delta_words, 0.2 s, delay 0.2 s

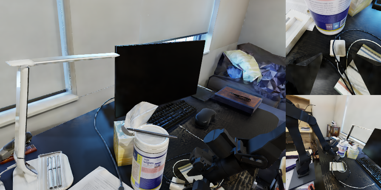R 194 539 464, -58 78 24, 37 0 93, 65. Camera 591, 4 45 89, 100 -8 0

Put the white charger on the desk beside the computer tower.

R left 2 down 4 away 1 cw 1 open 1
